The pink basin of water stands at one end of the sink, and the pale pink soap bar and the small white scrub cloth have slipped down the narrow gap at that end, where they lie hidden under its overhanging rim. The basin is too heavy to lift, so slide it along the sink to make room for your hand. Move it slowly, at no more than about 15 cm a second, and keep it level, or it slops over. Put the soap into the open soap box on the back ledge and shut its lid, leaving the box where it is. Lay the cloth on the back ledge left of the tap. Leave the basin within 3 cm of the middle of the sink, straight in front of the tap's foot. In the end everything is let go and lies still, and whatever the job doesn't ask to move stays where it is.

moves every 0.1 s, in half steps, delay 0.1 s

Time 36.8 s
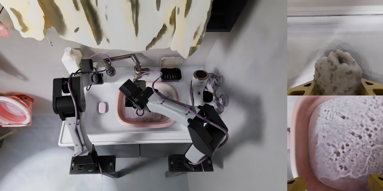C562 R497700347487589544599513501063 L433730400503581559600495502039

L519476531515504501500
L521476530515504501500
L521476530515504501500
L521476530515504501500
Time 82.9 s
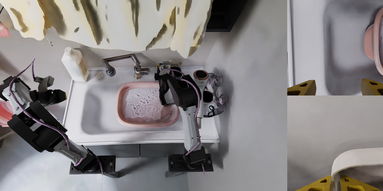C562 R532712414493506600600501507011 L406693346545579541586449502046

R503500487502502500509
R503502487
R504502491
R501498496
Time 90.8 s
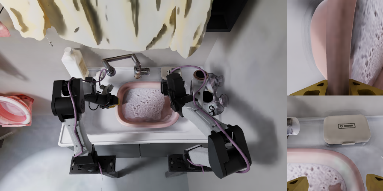C562 R540693369500562579600496503058 L469732356578562507562421502017

L449506527514492519490
L443506530515490521490
L437506532515490521490
L429506531515490523490
L423506531517490523490
L414504530517490523490
L409502532517490523490
L404502531517492523490
L400500531517492523490
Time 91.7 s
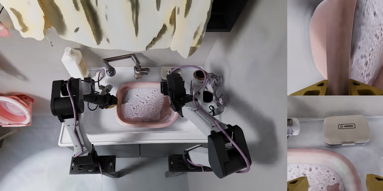C562 R540693369500562579600496503058 L467732356579561508561421503017

L401500533518492525490
L401500533518492525490
L399500534518494527490
L397500534518494527490
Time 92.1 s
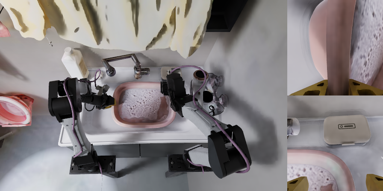C562 R540693369500562579600496503058 L463732356579560509560420503017

L393500535520494526490
L393498535520494526490
L393498535520494526490
L395498535520494528490
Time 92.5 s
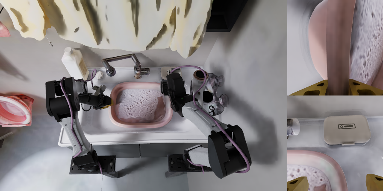C562 R540692369500562579600496503058 L459731356580560509560420503016

L403498535520494528490
L409498536520494528490
L431498531517498523490
L448498525514500519490
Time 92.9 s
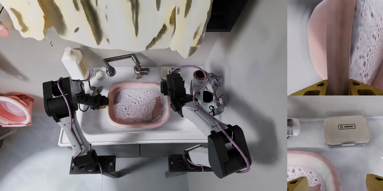C562 R540692369500562579600496503058 L457731355580560510560420504016

L457500521514502516490
L463500516511502514490
L464500516511502514490
L468500515511504512490
L474500512510504510490
L479500508508504509490
L485500507508506507490
L491500504507506505490
L492500502505506505490
L490500502505506505490
L491500504505506505490
L490500502505506505490
L490500502505506505490
L489500504505506505490
L491500504507506505490
L492500502507506505490
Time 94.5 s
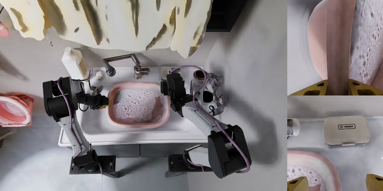C562 R540692369500562579600496503058 L457731356580559509559420504016

L492500502507504505490
L492500502507504505490
L492500502507504505490
L492500502507504505490
L492500502505504505490
L492500502505504505490
L492500502505504505490
L492500502505504505490
L492500502505504505490
L492500502505504505527
L492500502505504505527
L494500501501500504522
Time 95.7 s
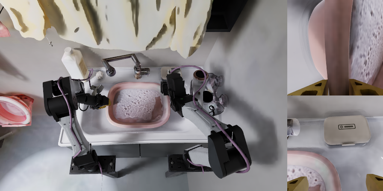C562 R540692369500562579600496503058 L455732356578562509562422494042

L505498495489492496500
L509496494487488495500
L511494494486488493500
L498488492486488493500
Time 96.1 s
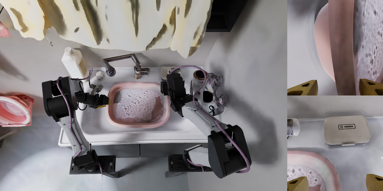C562 R540692369500562579600496503058 L454732356577563509563423494042

L486480493489490494500
L454460493493492495500
L427442495495494497500
L424420490498498509512
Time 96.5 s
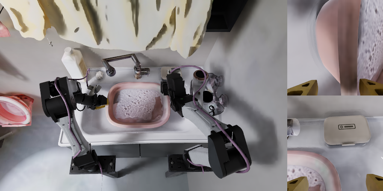C562 R540692369500562579600496503058 L448729356578562510562422499042

L436408471496500519512
L457398452492504528520
L460394447489502535514
L456400448487502537520
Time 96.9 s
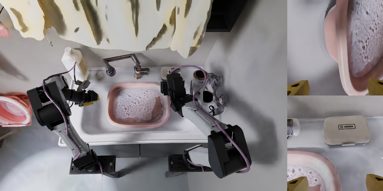C562 R540692369500562579600496503058 L439714353569571513572431496067

L450404447486498538513
L463440459483496526507
L481470469485496515500
L495496477485496505500
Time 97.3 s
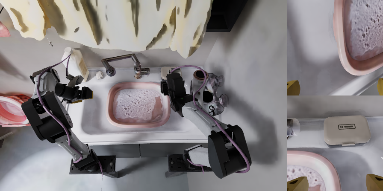C562 R540692369500562579600496503058 L432701349557581512582443496079

L497504484486496501500
L498502490490496500500
L498502492492496500500
L499502496494496499500
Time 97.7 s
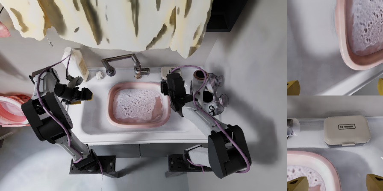C562 R540692369500562579600496503058 L432702347556582509583444499079

hold
hold
hold
hold
